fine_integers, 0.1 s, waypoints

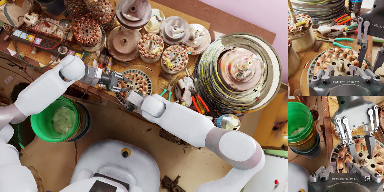R 413 67 88, 10 45 -89, 98 -21 1, 25. L 468 69 88, 14 -76 -64, -98 -18 0, 36. Camera 295 -47 1351, 12 3 -99, 33 -94 1
41257,6701,8793,-21757,-17539,-5407,2472,46844,6932,8850,18685,-15660,8785,3603

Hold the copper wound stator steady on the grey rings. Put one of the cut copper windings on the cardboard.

41112,6822,7957,-21763,-17548,-5406,2318,47111,6364,8297,18789,-15580,8828,3599
